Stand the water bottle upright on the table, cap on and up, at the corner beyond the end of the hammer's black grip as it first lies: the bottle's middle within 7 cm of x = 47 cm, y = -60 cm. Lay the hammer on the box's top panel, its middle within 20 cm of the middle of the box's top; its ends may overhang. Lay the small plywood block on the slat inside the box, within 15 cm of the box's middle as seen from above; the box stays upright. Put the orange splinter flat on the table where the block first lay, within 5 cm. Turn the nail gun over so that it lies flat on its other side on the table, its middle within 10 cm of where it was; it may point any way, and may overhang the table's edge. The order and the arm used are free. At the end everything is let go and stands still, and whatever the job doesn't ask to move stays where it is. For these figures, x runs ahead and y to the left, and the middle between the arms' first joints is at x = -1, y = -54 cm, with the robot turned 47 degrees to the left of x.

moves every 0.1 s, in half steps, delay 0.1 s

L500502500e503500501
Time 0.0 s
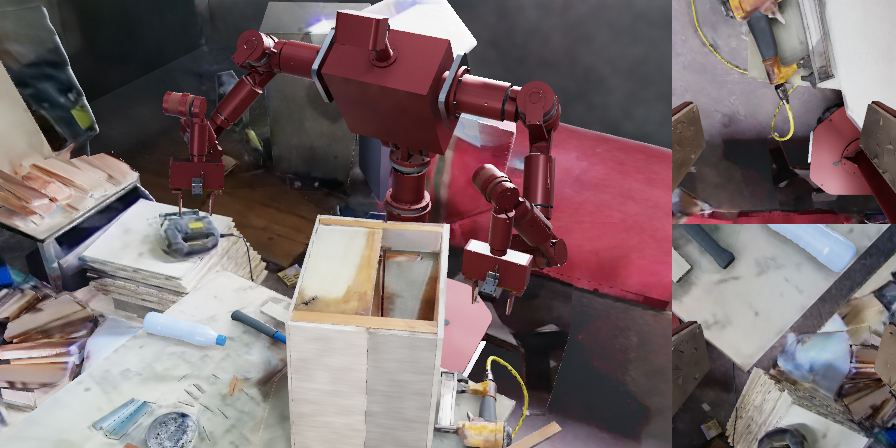C534 R406786683491597477403486482074e409772744 L591783584502600498412503547074e628765611

R505504502 L494514501501498502500e508504507
R505504502 L490526498501496506500e516508514
L487536498500494509500e524512519
L486546496500492509500e531514524
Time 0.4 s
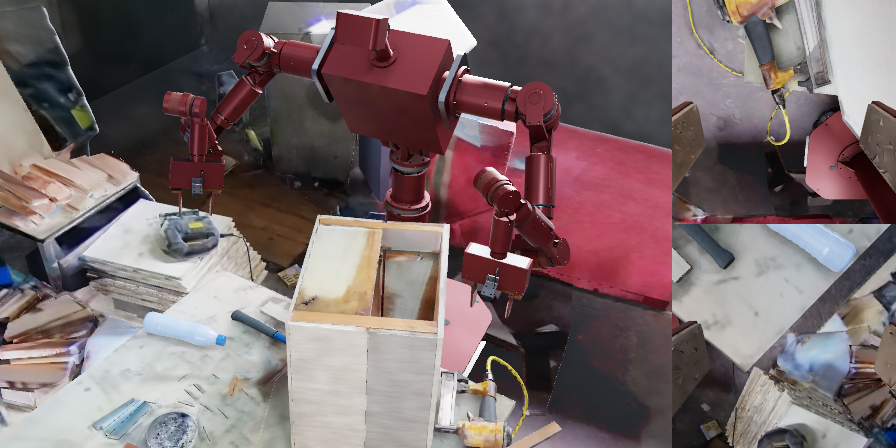C534 R406786683491597477403486482074e409772744 L590785583500600498411501545074e630765611

L486556494500490509500e537514528
L487562493499488512500e545514533
L491568491498486513500e551512536
L494572489498486513500e553510540
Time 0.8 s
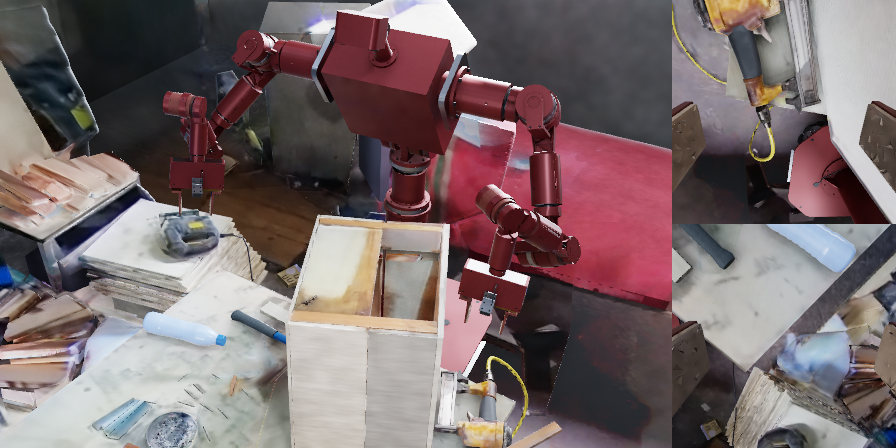C534 R406786683491597477403486482074e409772744 L587797580490599496407493537074e639768617

L499574489498486513500e556508541
L505576488496486514500e557504544
L511576490493486513500e561502547
L516576492492488511500e560496545
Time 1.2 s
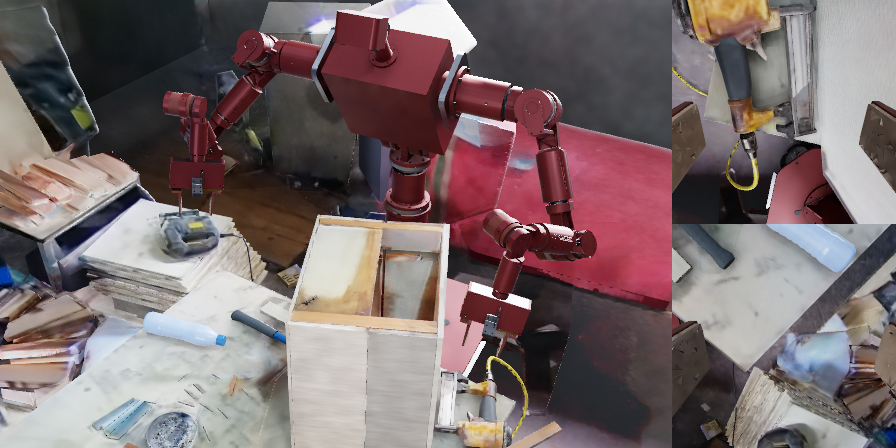C534 R406786683491597477403486482074e409772744 L587811576481598490405484527074e651769626

L521572493492490511500e557492544
L527566495491490509500e556490543
L529562498491492509500e553486540
L529558503493494508500e549484537
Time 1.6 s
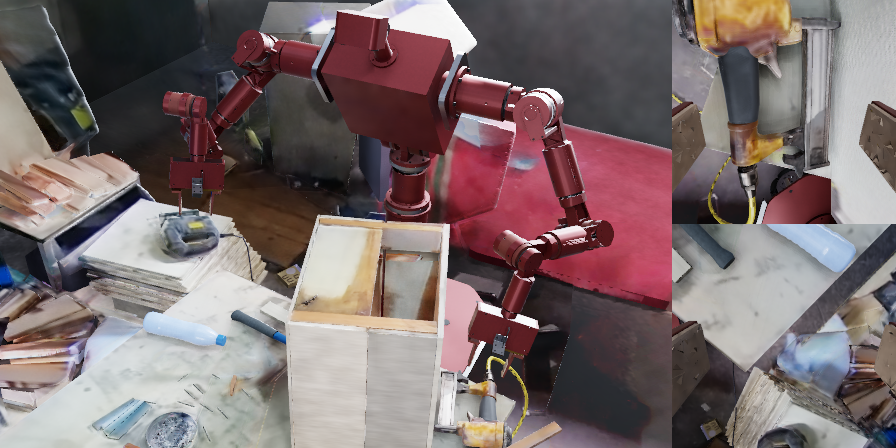C534 R406786683491597477403486482074e409772744 L591824573474595481405478520074e663767634

L531552506493494508500e546482535
L529544507492496506500e542482532
L527538508494498506500e535482527
L523532510496500505500e528484524
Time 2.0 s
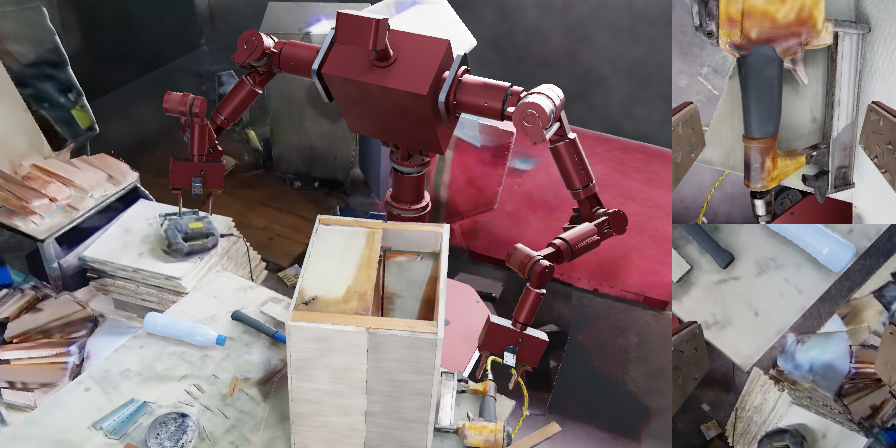C534 R406786683491597477403486482074e409772744 L597833573469592474405473518074e672763641

L519524510496500505500e524486519
L513518511e517490516
L507514510e509494509
L502508508e503498505
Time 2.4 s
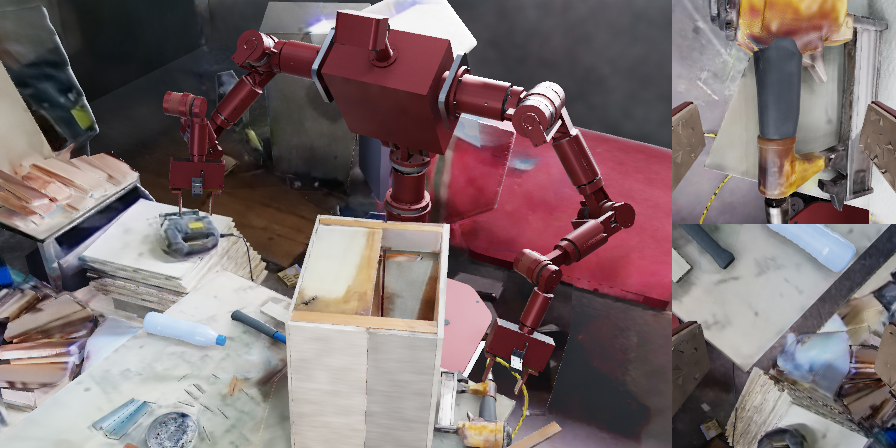C534 R406786683491597477403486482074e409772744 L600837573467590471406471518074e676761644

L501506506
L498504505
L498504505
L498506505
L498506505
L500502504
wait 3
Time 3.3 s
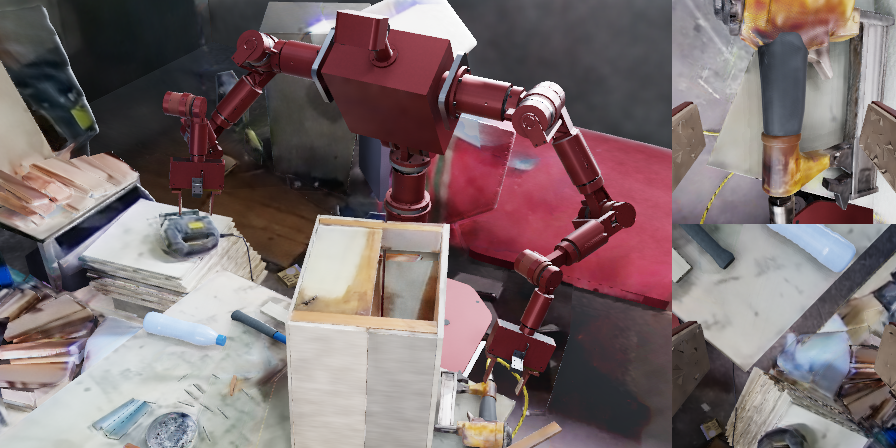C534 R406786683491597477403486482074e409772744 L601838574467590472406472518074e677760644

hold
L496512497498500501480
L491522496498498501480
L490526494500498500493
L490526494
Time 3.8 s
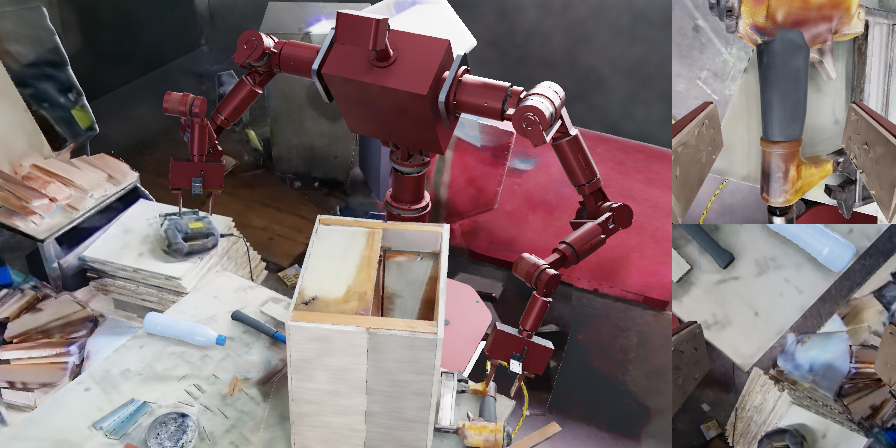C534 R406786683491597477403486482074e409772744 L600840574467590471406471518057e675762644

L489524492
L489524492
L489524492
L493516495
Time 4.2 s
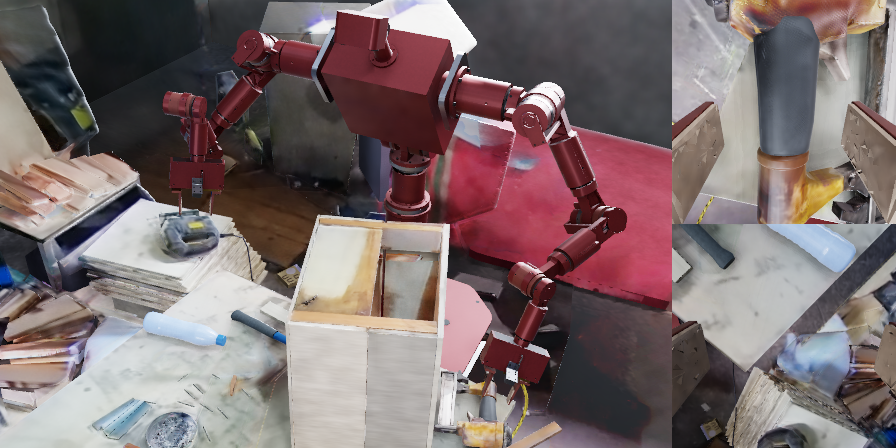C534 R406786683491597477403486482074e409772744 L599847573468590471406471517056e672764644

L493516495
L492520493
L489524492
L489524492
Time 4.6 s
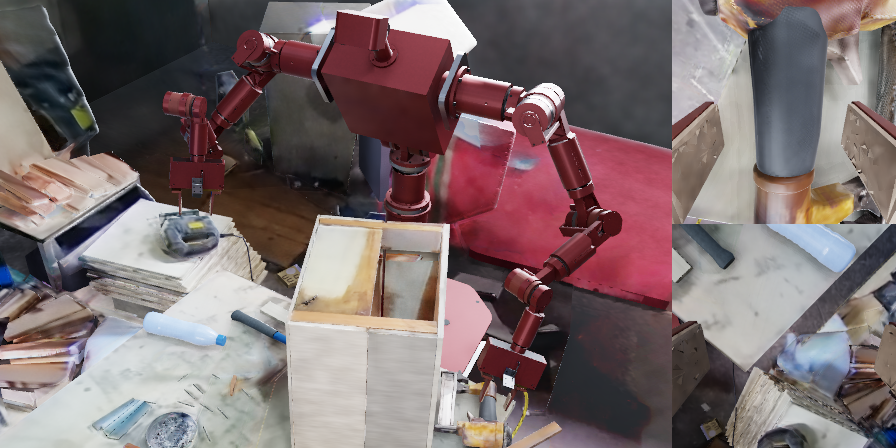C534 R406786683491597477403486482074e409772744 L597850572468590471406471517056e669766643

L489524492500498500500
L489524492
L487524493
L493516495
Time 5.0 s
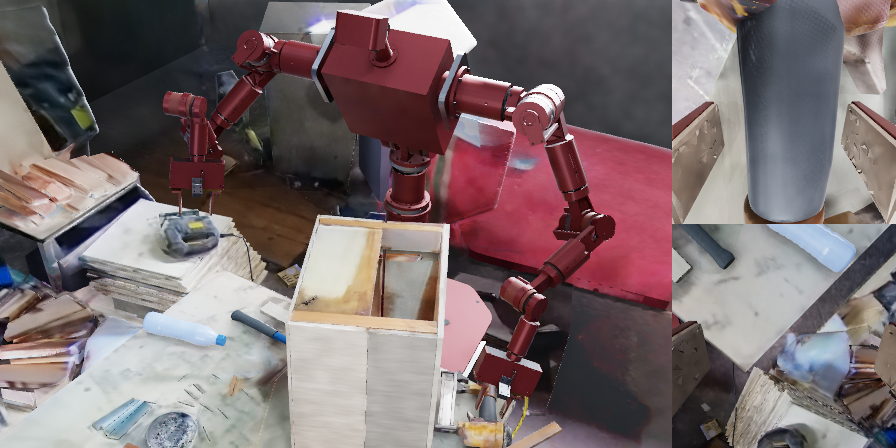C534 R406786683491597477403486482074e409772744 L595857570468590471406471516056e665768642

L496504497500500500460
L500500500500500500500
L500500500500500500516
L498512508502500499516
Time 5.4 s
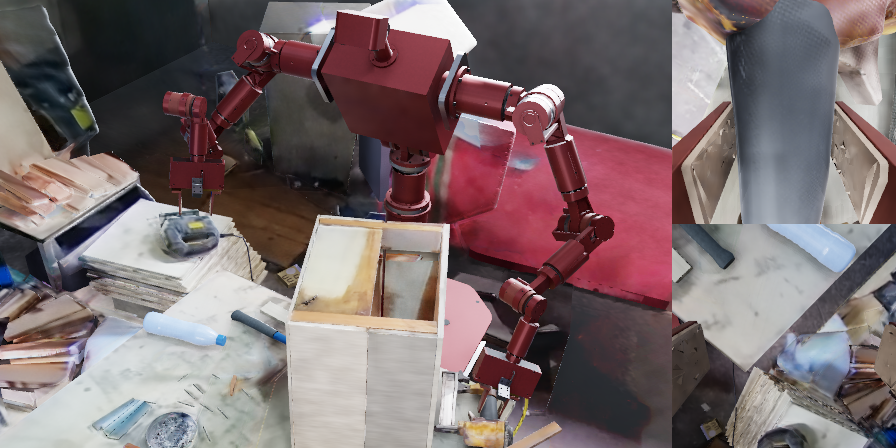C534 R406786683491597477403486482074e409772744 L595856569468590471406472517045e664769642

L497502504500500500506
hold
hold
hold
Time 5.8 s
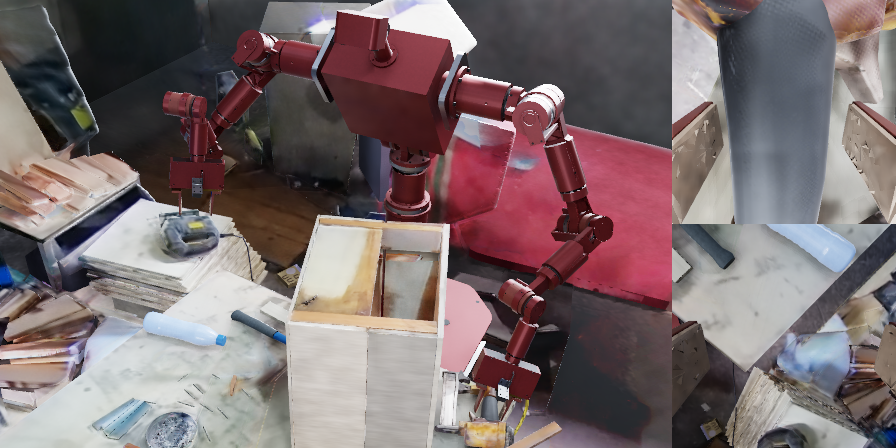C534 R406786683491597477403486482074e409772744 L595857570468590471405472517057e664769642

L499500498500500500460
L499500498500500500460
L500498500500500500461
L498498501500500500461
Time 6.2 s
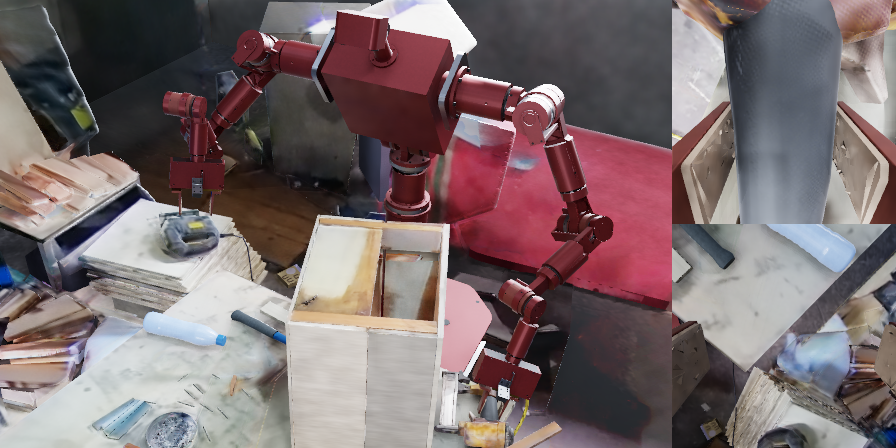C534 R406786683491597477403486482074e409772744 L595857570468590471405472517041e664769642

L500500500500500500461
L499498498
L497496499
L509480500495508487490
L520466499492514472490
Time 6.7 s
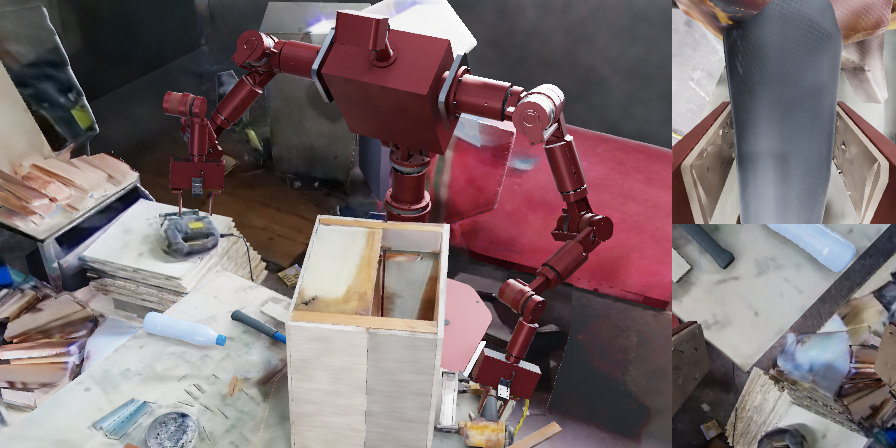C534 R406786683491597477403486482074e409772744 L595857570470591471405474517041e664769642

L519464497490520469490
L516464492489524470490
L512466493488526473490
L509470495487526475490
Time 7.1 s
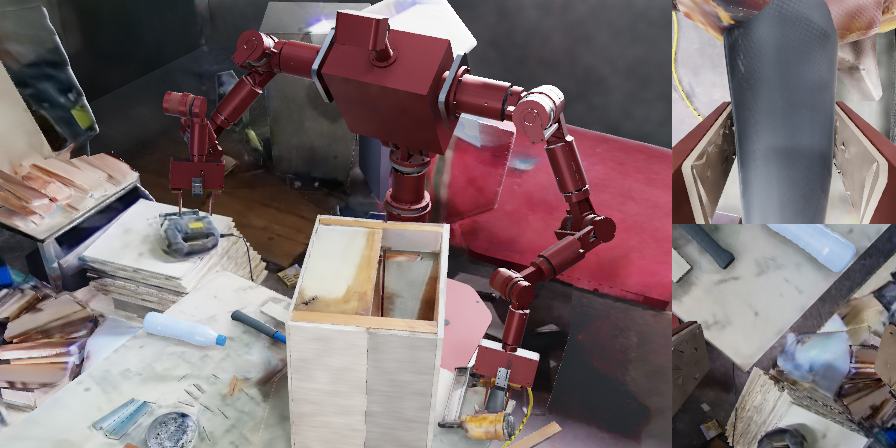C534 R406786683491597477403486482074e409772744 L599850571486594469406497533040e664767638

L507472496487526475490
L507472496485528476490
L503472496483528477490
L501474497483528477490
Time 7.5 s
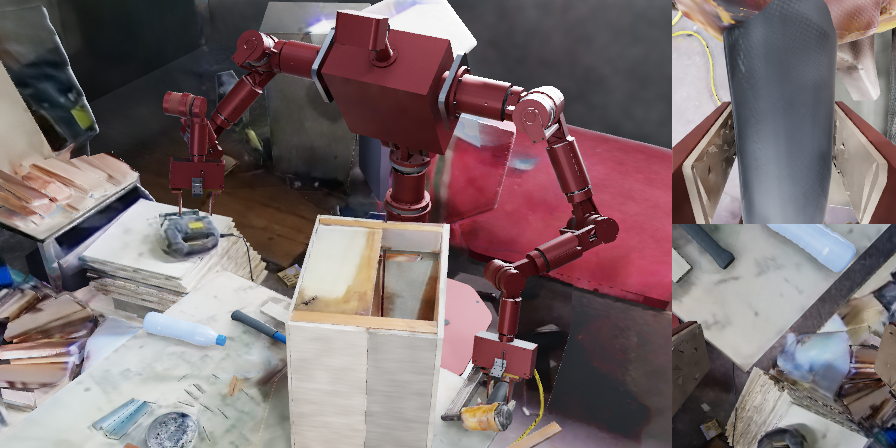C534 R406786683491597477403486482074e409772744 L601845571495592462416517551040e665766636

L501474497482528478490
L501474497481526481490
L499476498479526482490
L500478500479528482490
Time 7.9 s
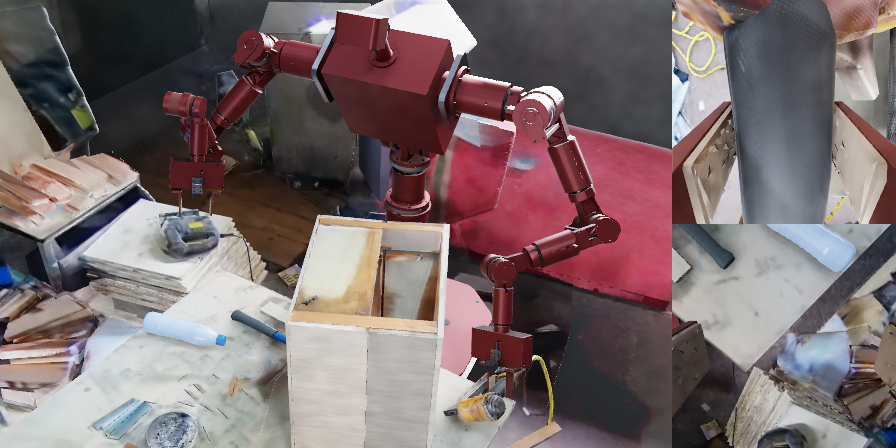C534 R406786683491597477403486482074e409772744 L600839570500586450432537563040e666765635

L498478501479528482490
L497478499477528483490
L496480500475528486490
L498480501476528488490
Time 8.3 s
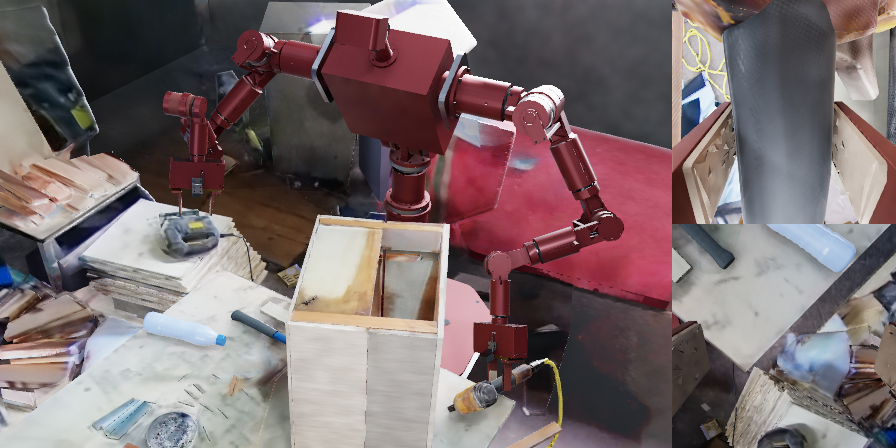C534 R406786683491597477403486482074e409772744 L600835570499577437452555568040e668763636

L496480502474526489490
L496480500472526490490
L496482500473528492490
L496482502472528494490
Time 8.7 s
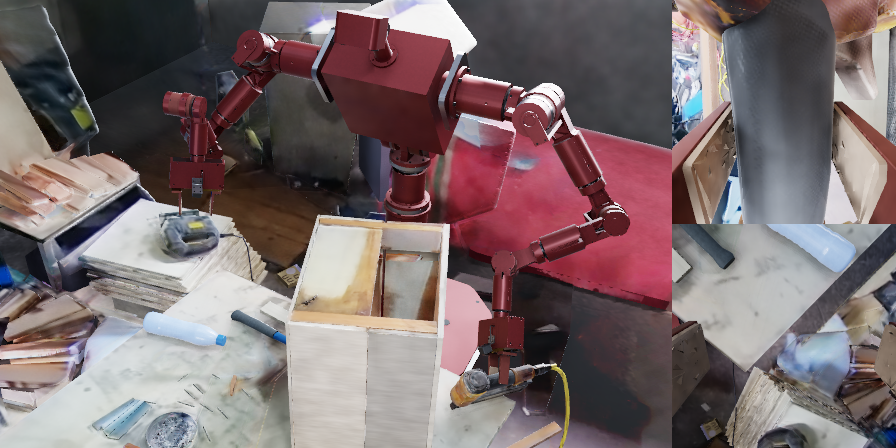C534 R406786683491597477403486482074e409772744 L599832571491566426468569565040e672761638

L496484502470528495490
L496486502470528495490
L496488502470526498490
L494490501470524498490
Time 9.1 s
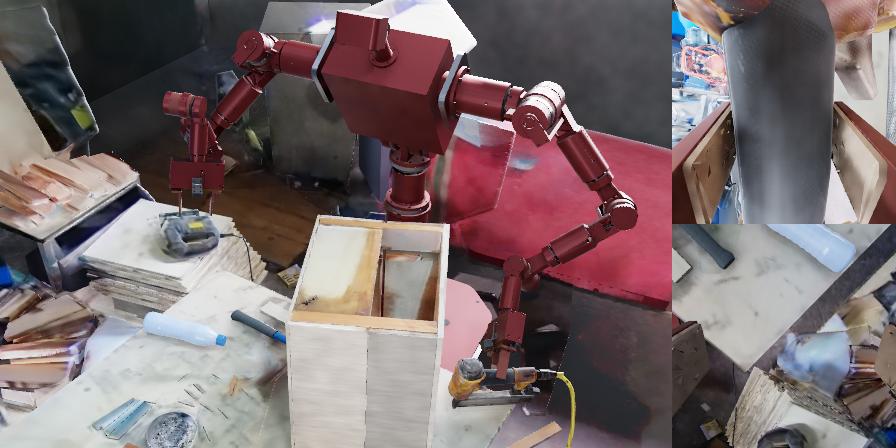C534 R406786683491597477403486482074e409772744 L598829571475548416484584552040e677757639

L494492501467524497490
L494492501468526499490
L495496503466524500490
L496496500464520501490
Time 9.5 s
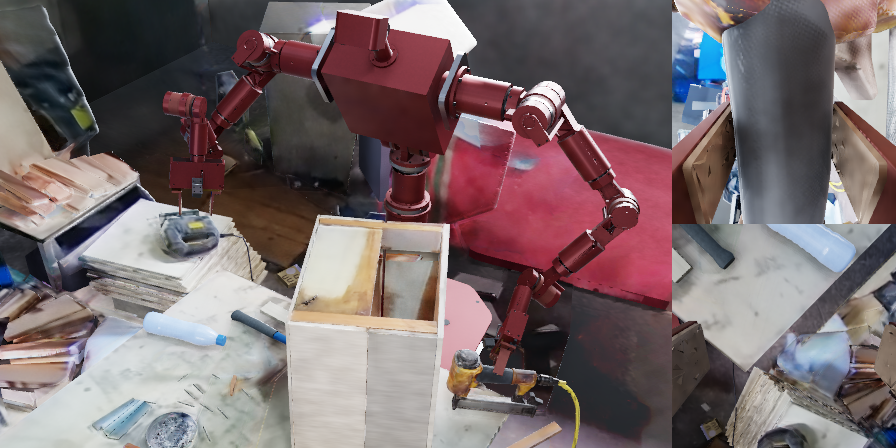C534 R406786683491597477403486482074e409772744 L597829572461532414492592538040e678757639

L495494498478512501490
L495494498488506502490
L497496499486504503490
L497500499481506503490
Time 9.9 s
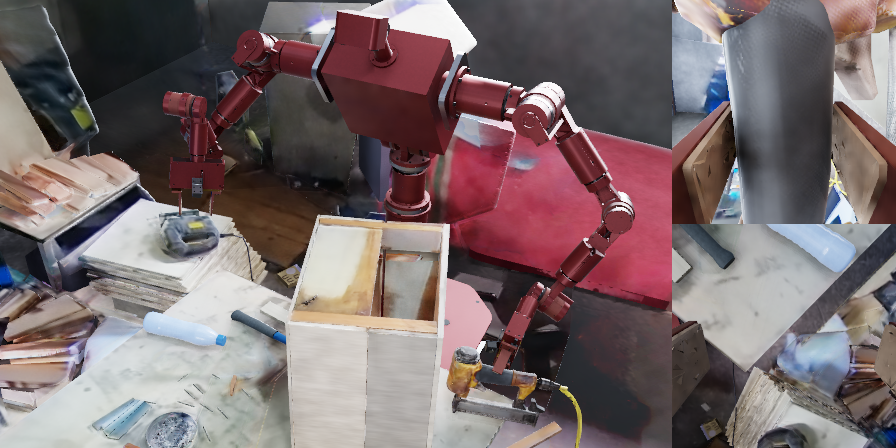C534 R406786683491597477403486482074e409772744 L597829572453517413495597522040e674759638

L497498499481506503490
L497496499485504501490
L496498500488504502490
L496498500486504503490
